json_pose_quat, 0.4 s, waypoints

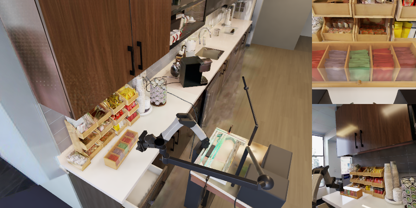R 438 335 114, 91 15 -38, 15 -99 -1, 30. Camera -288 1159 1369, 45 -67 -60, -83 -56 0
{"arm": {"position": [0.438, 0.335, 0.114], "rotation": [0.048, -0.829, -0.059, -0.555], "gripper": 0.030}}

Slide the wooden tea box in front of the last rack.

{"arm": {"position": [0.429, 0.343, 0.081], "rotation": [0.035, -0.845, -0.070, -0.528], "gripper": 0.029}}
